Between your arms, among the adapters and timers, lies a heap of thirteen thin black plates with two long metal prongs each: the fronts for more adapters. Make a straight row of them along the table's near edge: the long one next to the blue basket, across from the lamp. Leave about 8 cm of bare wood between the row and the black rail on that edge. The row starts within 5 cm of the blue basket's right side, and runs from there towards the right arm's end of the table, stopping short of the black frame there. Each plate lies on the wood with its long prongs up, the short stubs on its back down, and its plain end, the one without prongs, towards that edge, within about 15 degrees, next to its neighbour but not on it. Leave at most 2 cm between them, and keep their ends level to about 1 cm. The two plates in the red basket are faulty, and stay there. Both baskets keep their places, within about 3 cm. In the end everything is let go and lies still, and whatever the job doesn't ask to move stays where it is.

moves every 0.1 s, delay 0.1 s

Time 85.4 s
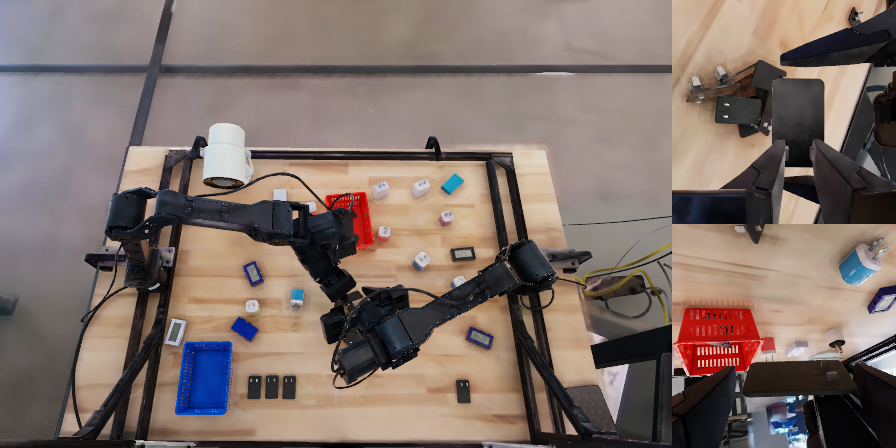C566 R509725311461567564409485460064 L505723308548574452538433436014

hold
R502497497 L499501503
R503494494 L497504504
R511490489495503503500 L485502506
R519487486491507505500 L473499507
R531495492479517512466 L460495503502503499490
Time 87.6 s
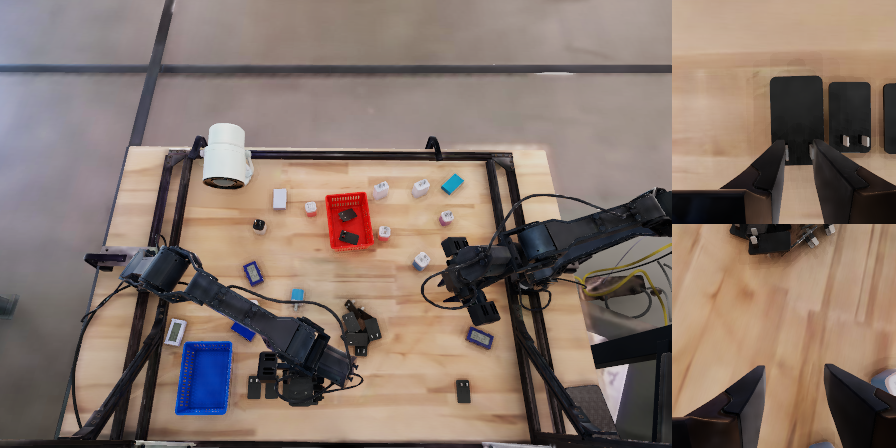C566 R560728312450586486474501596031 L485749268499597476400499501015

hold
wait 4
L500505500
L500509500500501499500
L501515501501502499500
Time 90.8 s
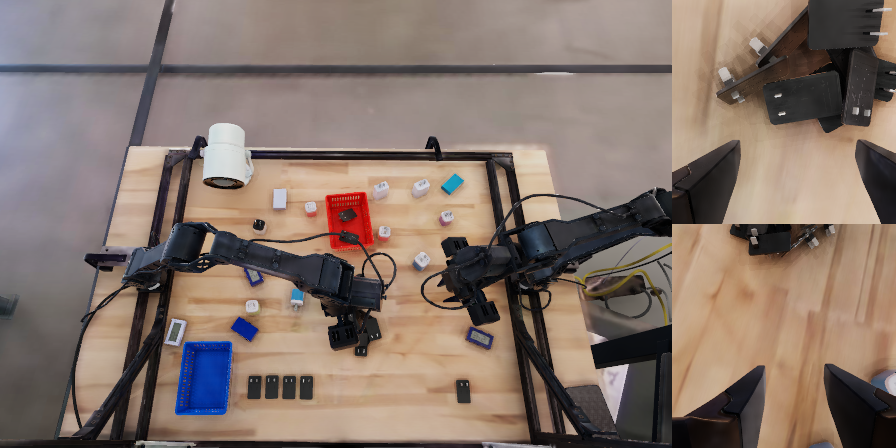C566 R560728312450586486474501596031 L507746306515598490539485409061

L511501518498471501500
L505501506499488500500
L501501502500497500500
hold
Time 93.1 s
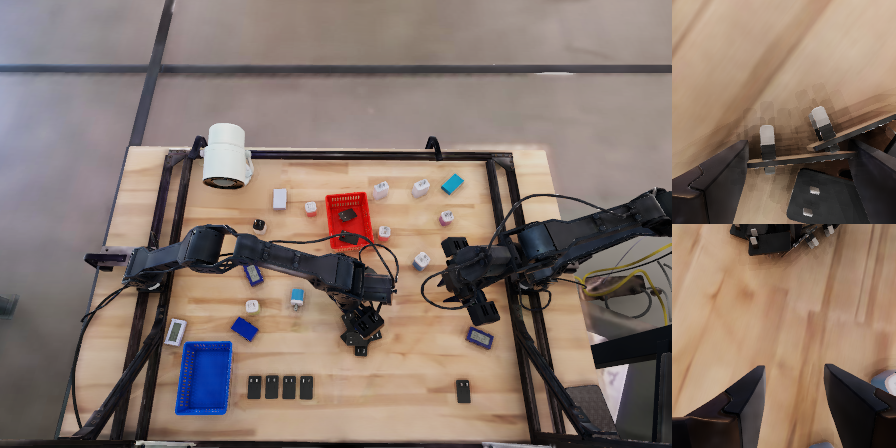C566 R560728312450586486474501596031 L513758308517598492560484421052

L498482501
L497470501
L498471501
L499478501
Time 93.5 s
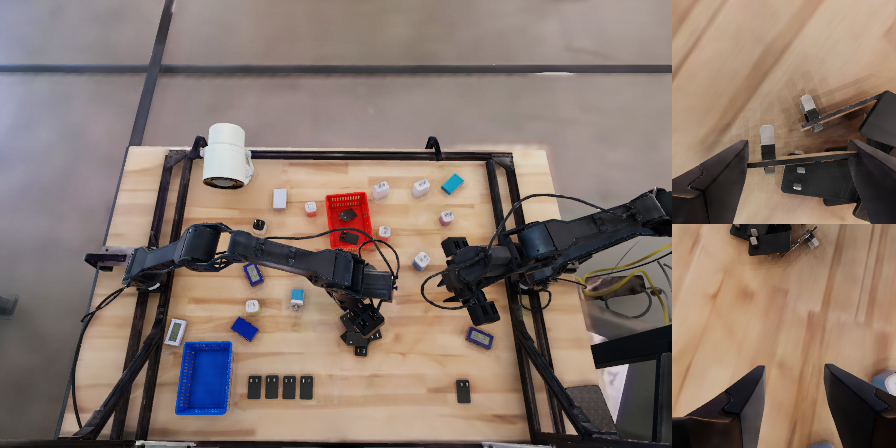C566 R560728312450586486474501596031 L512749308516598492560484421052

L500489500
L500496500
hold
hold
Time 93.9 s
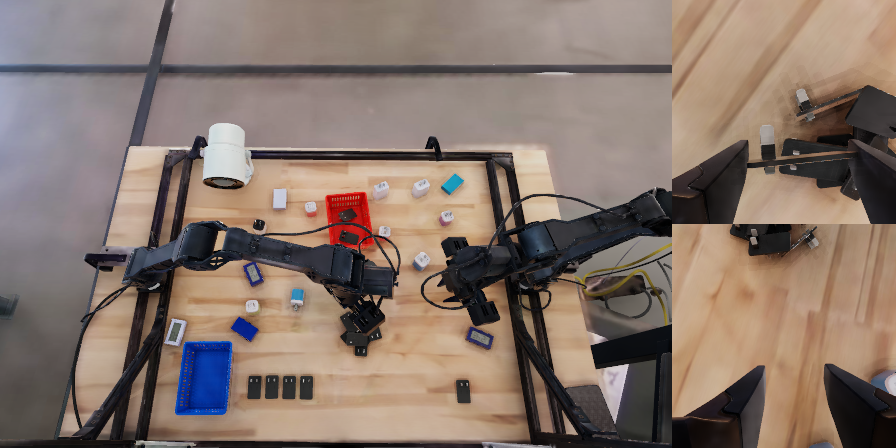C566 R560728312450586486474501596031 L512746308517598492560484421052

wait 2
R493498496504494504500 L501495497500505496490
R486495491509487509500 L501491491500510492490
R470489480519474519495 L502482478502523481490
R457485472527464527495 L502473468504534471490
R450483468533462531500 L502467462507539465490
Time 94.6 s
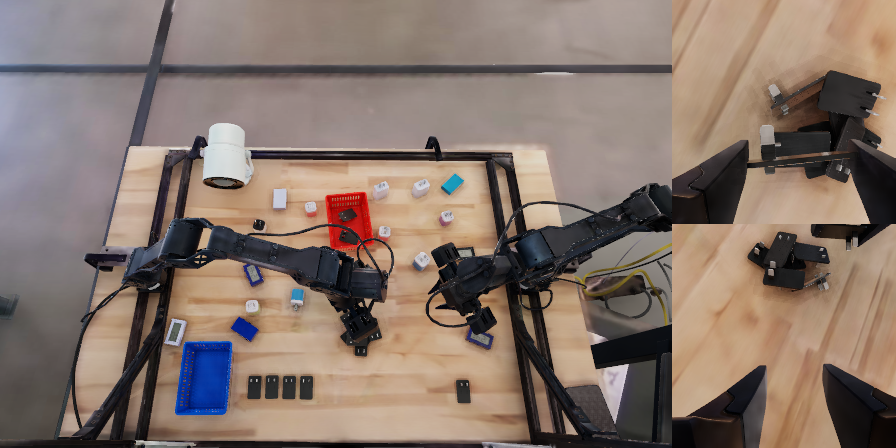C566 R550725304436575485447471580027 L512740301537592487530475408052

R450483468535464532500 L502465462508538463490
R451483468536469532500 L501466463511535462490
R451484469536472531500 L500467464512533462490
R464488476527481523500 L500477473509523473490
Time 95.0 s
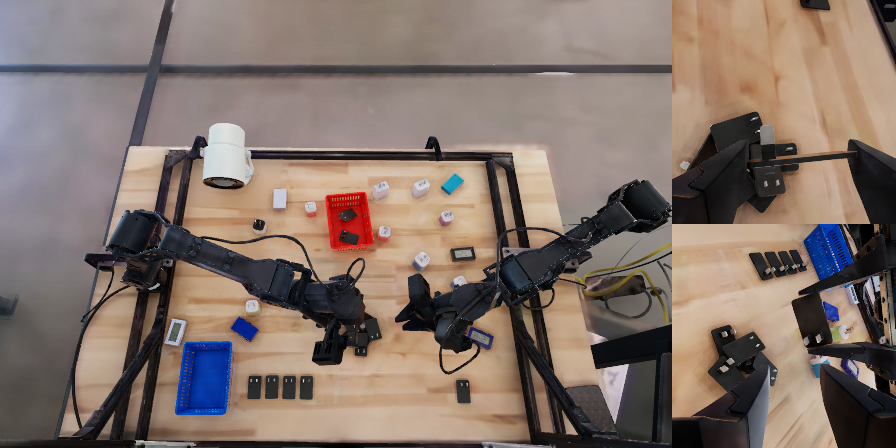C566 R532719292418553481444424532027 L513729288565571472476484404052

R476491485517489515500 L500486484506513483490
R490496493507496507500 L501494494502505493490
R497498498503498503500 L500498498
hold
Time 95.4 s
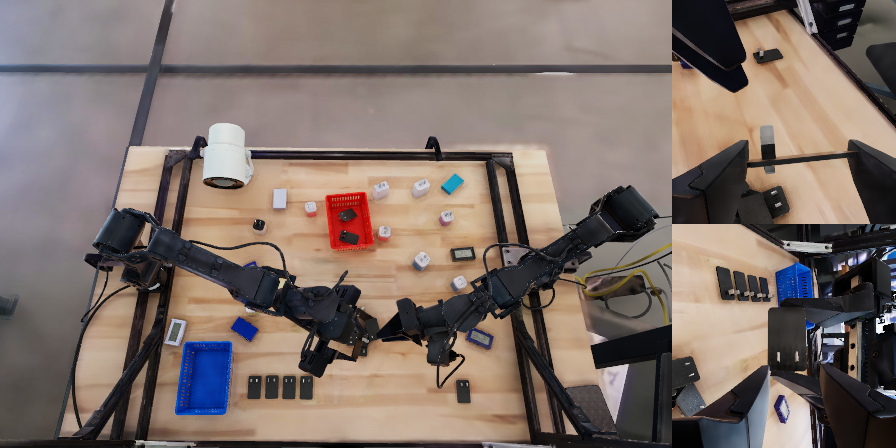C566 R524717286411541478457410506027 L514724282573558464457499410052

hold
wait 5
R497502500500501500500
R494503500
R488505500500502501500
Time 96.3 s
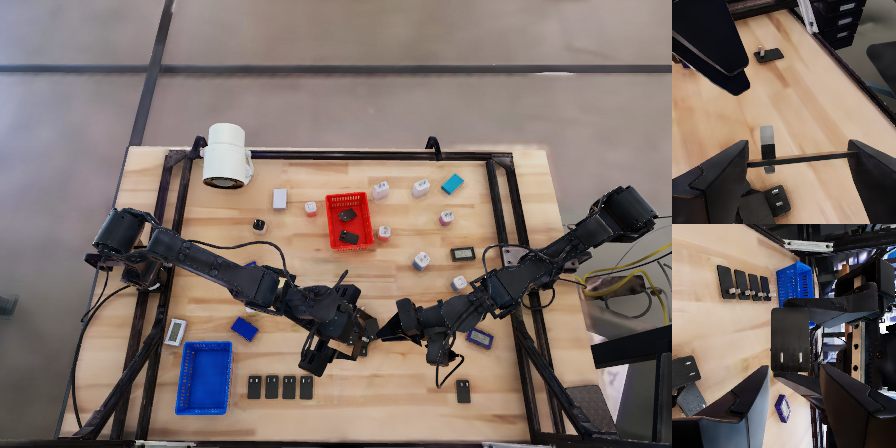C566 R523718286411541478457410506027 L514723282573558464457498410052

R484508501499503501500
R484507499
R486506499
R490503499
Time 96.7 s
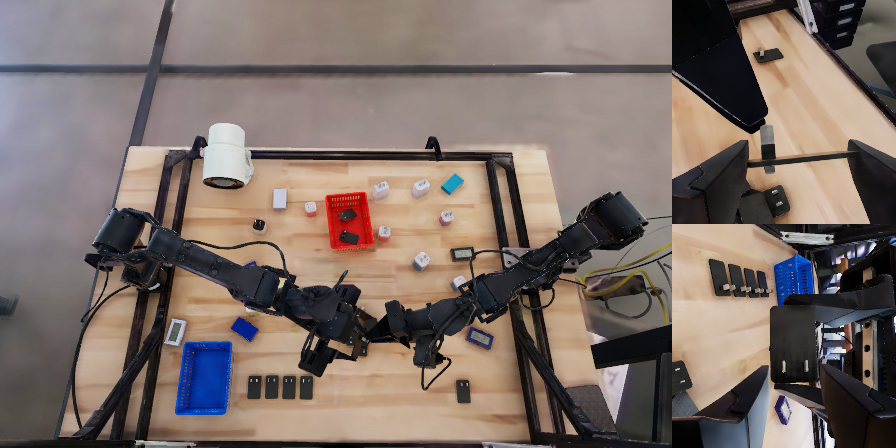C566 R517720286411540480458410508027 L514723282573558464457498410052

R494502499
R497501500500500500482
R499500500500500500482
R500501499500500500490
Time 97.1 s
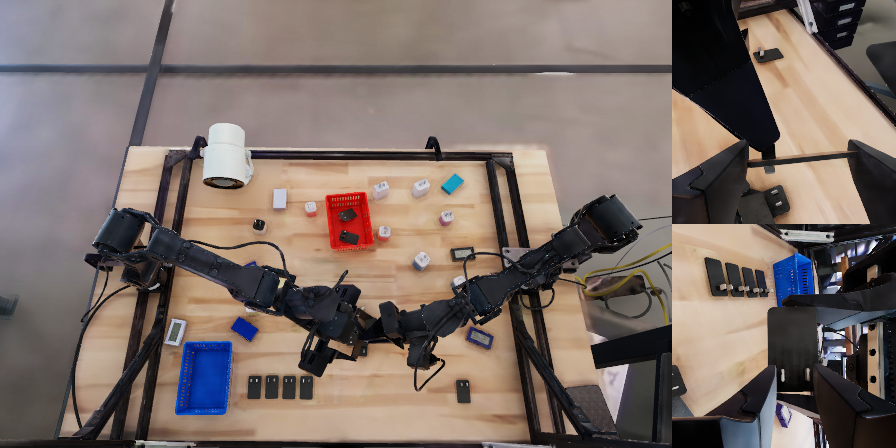C566 R515721286411540481458410508017 L514723282573558464457498410052

R499499499500500500495
R499500500500500500495
R499500501500500500495
L500501500500500500514
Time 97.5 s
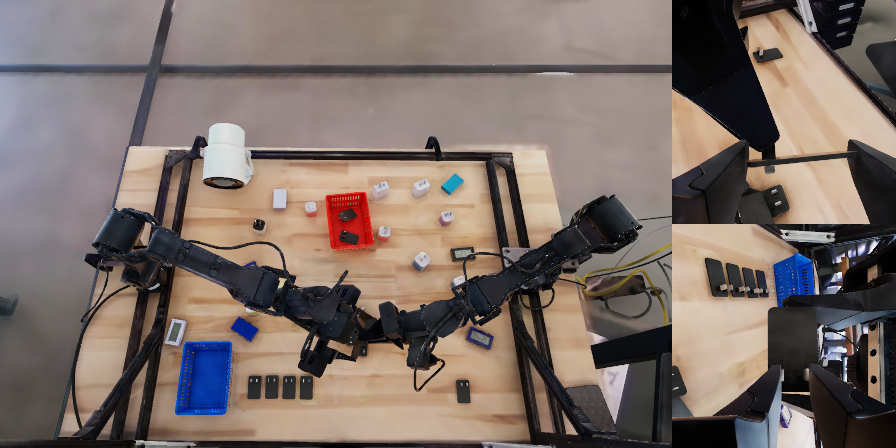C566 R515721286411540480457410508015 L514723282573558464457498410052

L501500500500500499514
L500500499500500500510
R501500500500500500504
hold
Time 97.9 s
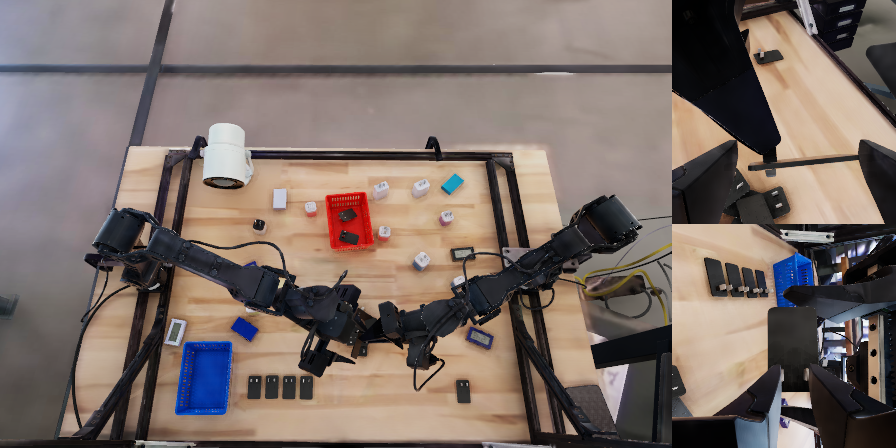C566 R515721286411540480458410508014 L514723282573558464457498410064

R500500499500500500490
hold
R502501498500500500504 L496498502
R505504498 L493495505
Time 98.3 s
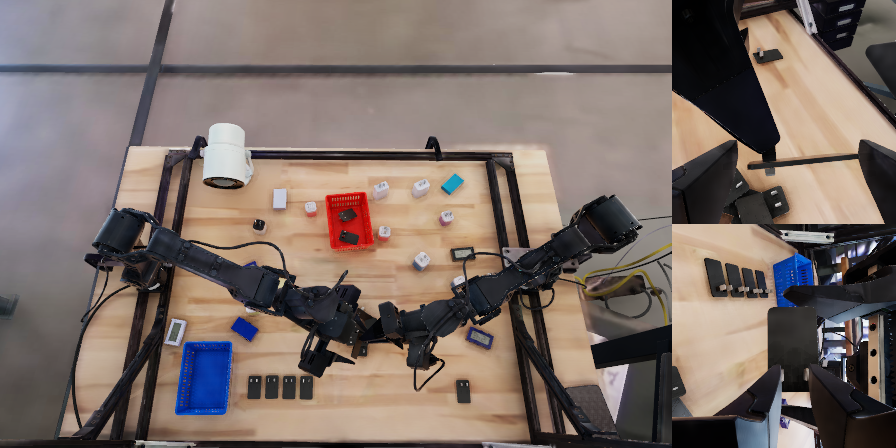C566 R515721286411540480458410508014 L514723282573558464457498410064

R520514491499496491500 L487497507503496503500
R533522485497492483500 L482501510506492506500
R549529478495488472500 L485523509514483512478
R556533475493487464500 L492544507521476517478
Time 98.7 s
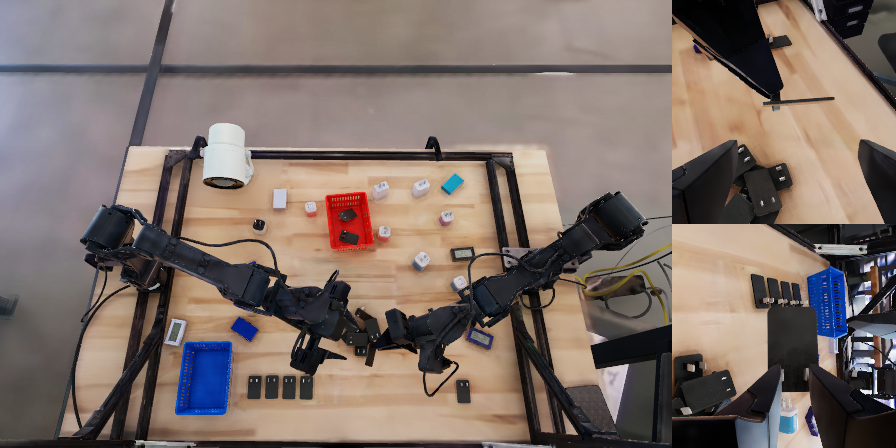C566 R527728281423557471439421506014 L508725285571566477466503406057

R560533474493489459500 L495553506528474515486
R560534476494491457500 L496552505531476511500
R561533475495494457500 L498537504524483505500
R559531476496497457500 L498523502516491502500
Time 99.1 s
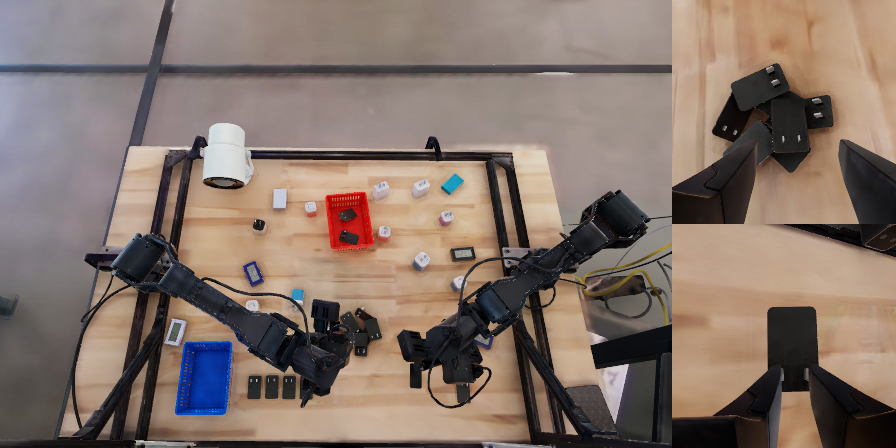C566 R552742271471586458405469501014 L505745287558577527493538408043

R543523483498499468500 L500509501506496500500
R527514489499500480500 L500503501
R511507495500501491500
R504502499501501497500
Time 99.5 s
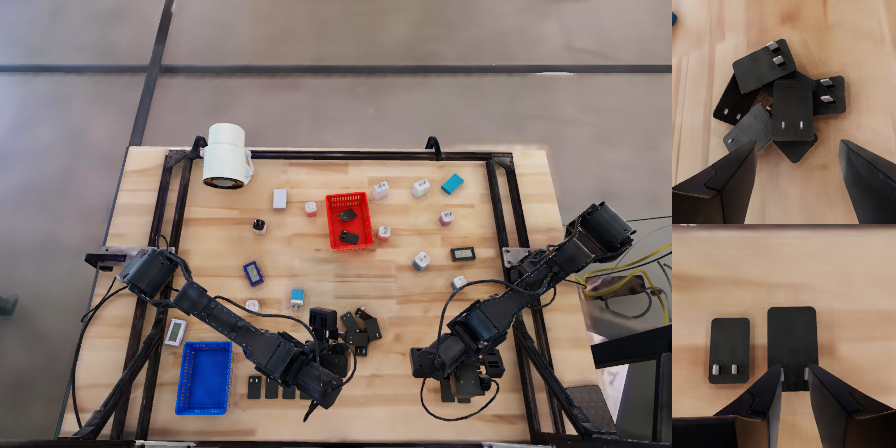C566 R565748266501590457400501501014 L505747288557575533496543410043

hold
hold
hold
hold
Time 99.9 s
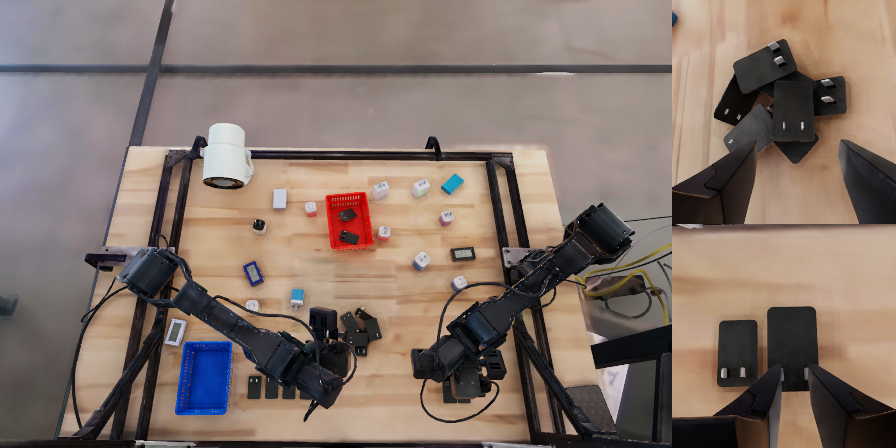C566 R565748266500591458400501501014 L505747288557575533496543410043

R500505500 L504503502499500501500
R499509500501499500500 L507507504497500502500
R500517502503499500500 L511514507496500502500
R500521502503499500500 L513519508495500502500
R501516501 L513518507497500502500
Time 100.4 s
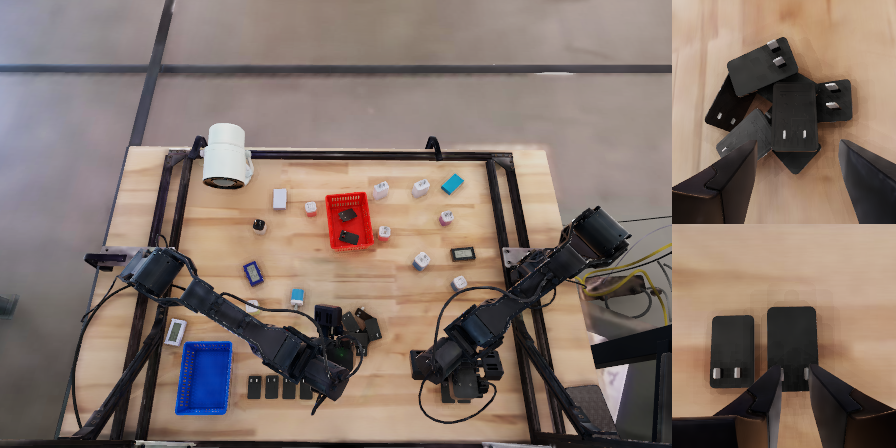C566 R564754267500592460400501500014 L509752290555578529495538407043

R501509501 L511515505
R501504500501500500514 L508509502
R501503501501500500509 L506506502
R501502501501500499505 L503502501500500499481
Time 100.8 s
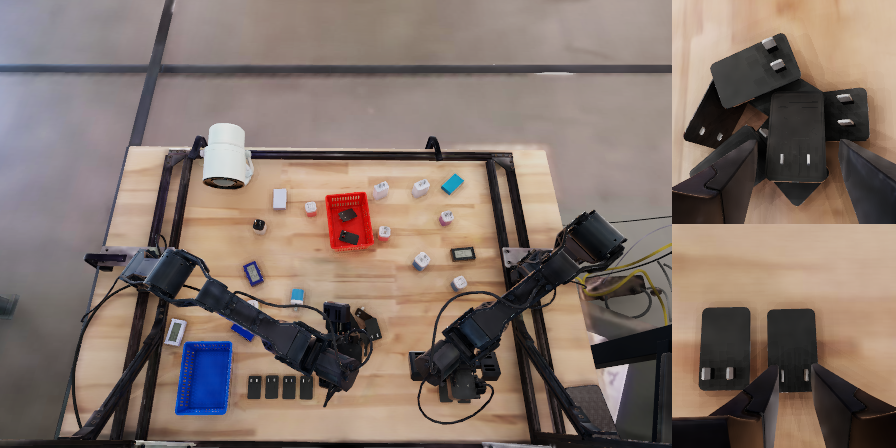C566 R565756267500592460400500500020 L512756291554579528495537407043

L501501501500500500481
L499503500500500500488
L500500500500500500494
L500500500501500500495
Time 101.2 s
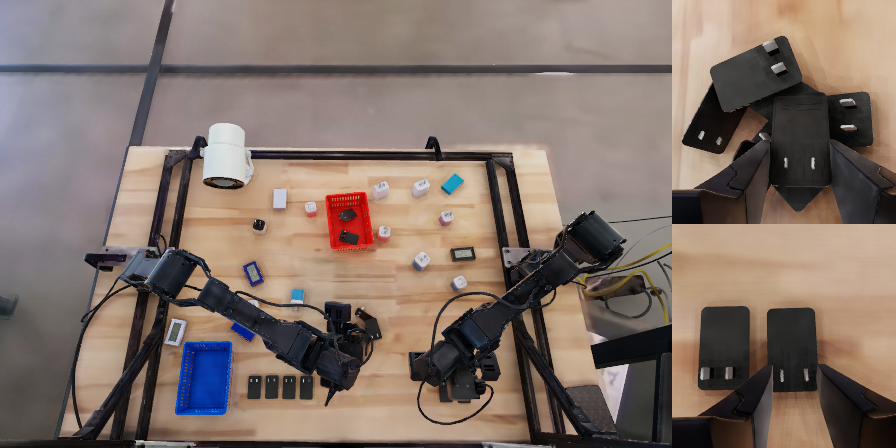C566 R564756267501592461400501500023 L513756292555579528495536407029

L500501501500500500495
R500495501 L500501500500500500505
R501490501
R500478503 L499497499
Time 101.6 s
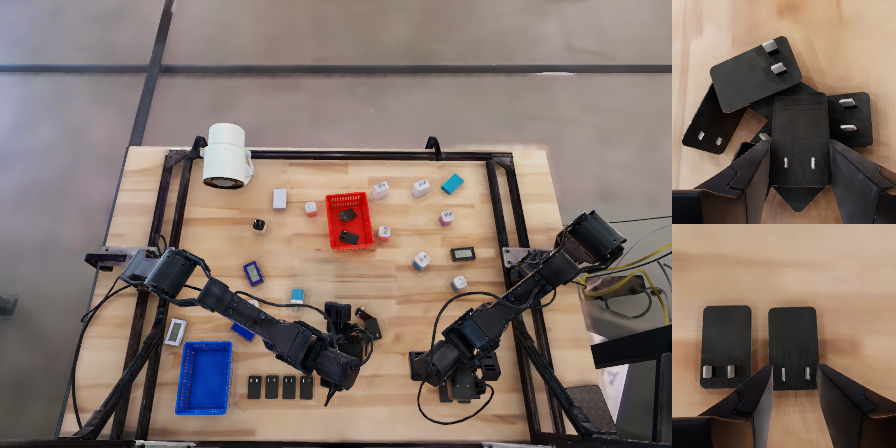C566 R565755267501592461400501500023 L513756292555579528495537407029

R500469505 L498493500
R499473504 L495481498
R500483502 L493470497
R500492500 L495472497
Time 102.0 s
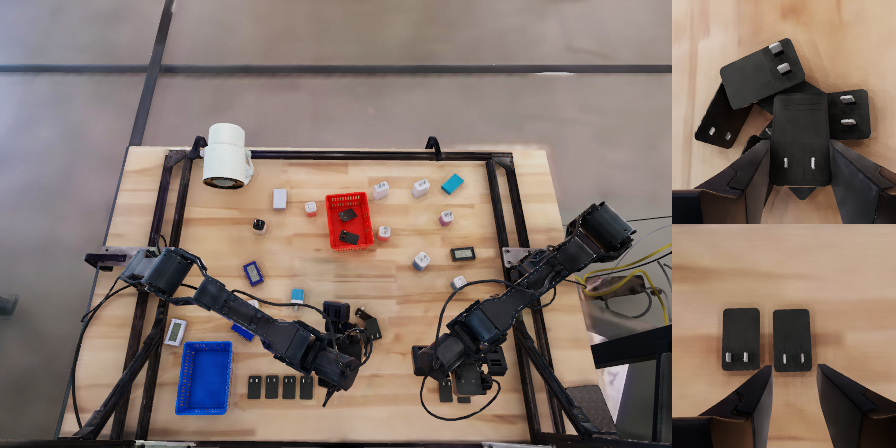C566 R565746268501592461400501500023 L511752291554579528494537407029

R500497500 L496480498
L498490499
L500495500
L501498500
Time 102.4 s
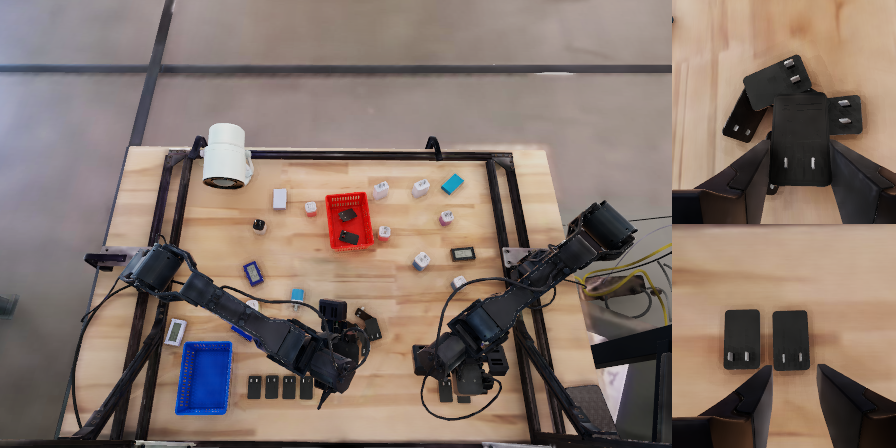C566 R565744269501592461400501500023 L510745290555579528494537407029

L501498500
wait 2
R494496503496495504500 L501496498502506500500
R488492506493490509500 L501495499505511500500
R473482515488480522500 L503488496512527499500
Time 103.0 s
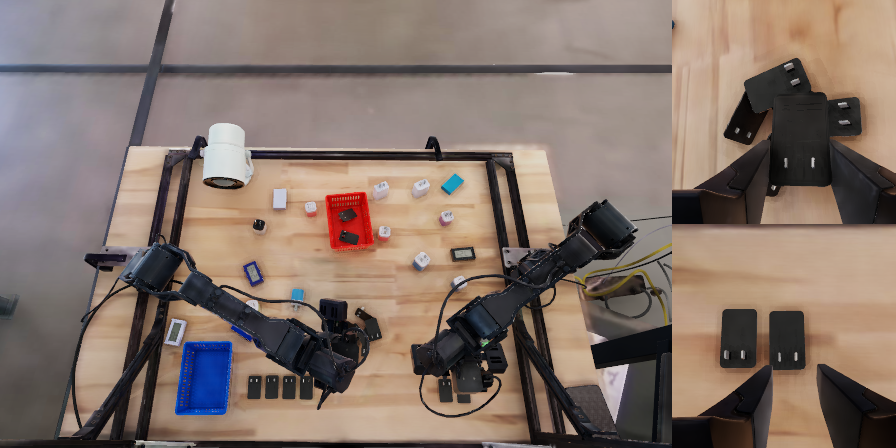C566 R563743269500591458400498496023 L510744290556578527491538408029

R461475521485472532500 L504484494518539497500
R454470524486468542500 L504481492524545494500
R454469524489469546500 L504480492527545491500
R454469525494471550500 L504479492530543488500
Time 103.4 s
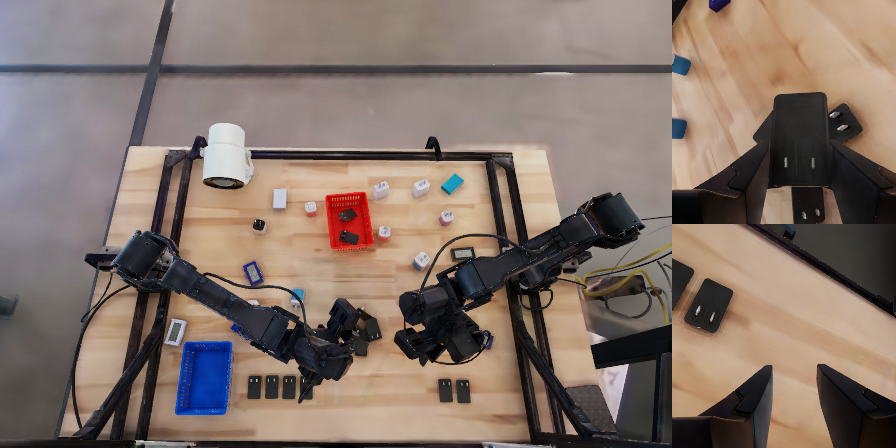C566 R545732278478573435426444463023 L512737287572569509447563444029

R454469526498473553500 L504479492533541485500
R455470525504476556500 L504479493536538482500
R456470525507479557500 L504479493537536479500
R468478518507486542500 L504480493539532477500
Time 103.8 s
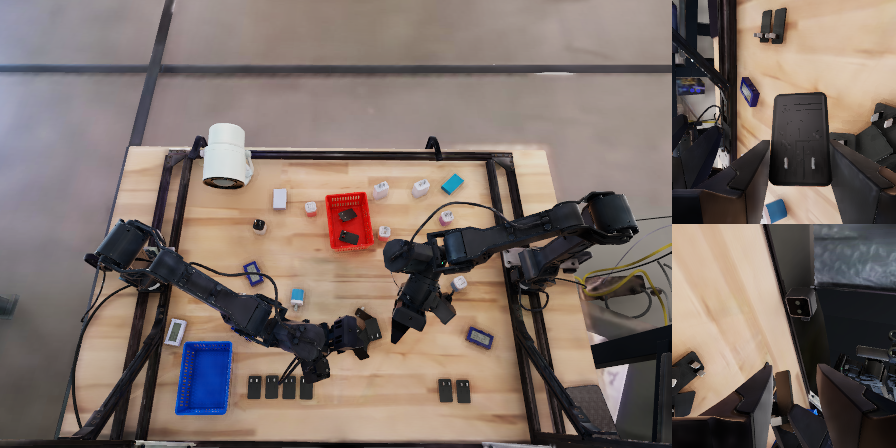C566 R529721287459551424490415448023 L514730285585553494447585503029

R479486512506491528500 L504479492540529475500
R491495504503496512500 L502485494529520481500
R496498502501499504500 L501490497519512487500
L500497498508505495500
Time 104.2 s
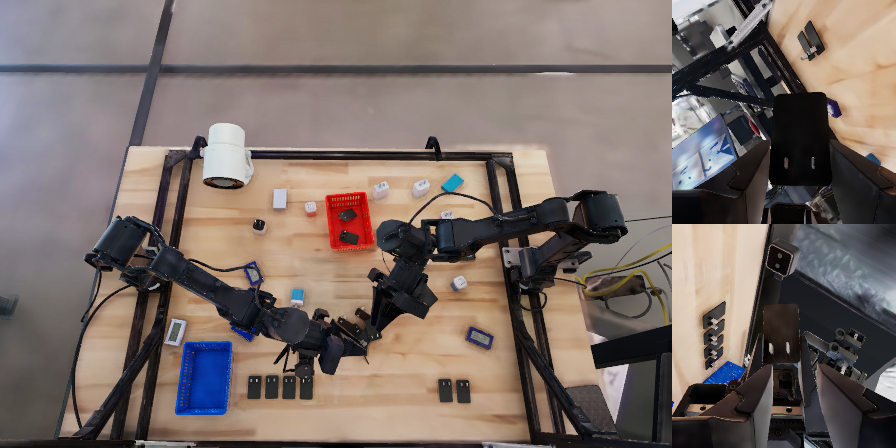C566 R521716291453540422525421444023 L516723282592533480483581556029

L500500499503502499500
hold
hold
hold
